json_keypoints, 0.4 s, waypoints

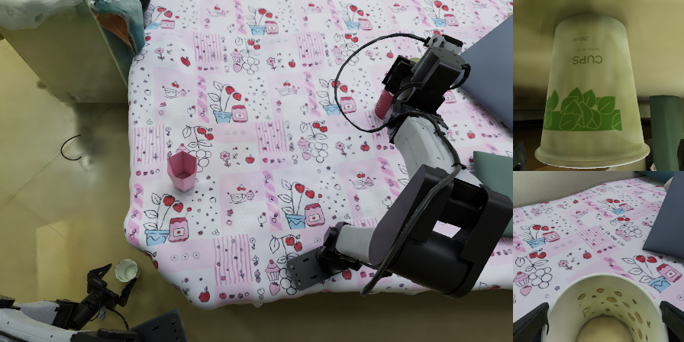R 288 -541 686, 60 -74 -31, -77 -64 1, 70. L 228 323 88, 53 -63 -57, 77 64 0, 97. Camera 5 19 1161, 35 -23 -91, -39 -92 8
{"right": {"points": [215.9, -453.1, 723.6, 322.8, -512.8, 685.6, 253.1, -570.1, 686.7]}, "left": {"points": [165.0, 398.9, 156.2, 273.4, 360.1, 88.5, 183.0, 285.4, 88.2]}}

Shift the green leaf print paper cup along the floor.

{"right": {"points": [223.5, -471.5, 725.1, 332.9, -527.6, 689.4, 266.6, -587.1, 691.0]}, "left": {"points": [169.4, 389.7, 151.9, 278.6, 350.4, 85.4, 188.1, 274.3, 86.9]}}
